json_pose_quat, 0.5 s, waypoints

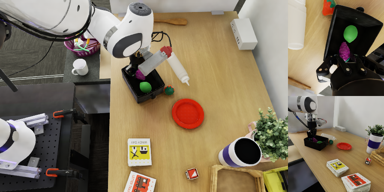R 496 277 45, -4 0 -100, -77 -64 3, 45. Camera 474 -201 777, 5 44 -90, 100 -8 2
{"arm": {"position": [0.496, 0.277, 0.045], "rotation": [0.009, 0.904, -0.426, -0.017], "gripper": 0.045}}

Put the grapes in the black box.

{"arm": {"position": [0.506, 0.279, 0.037], "rotation": [0.003, 0.906, -0.423, 0.000], "gripper": 0.058}}
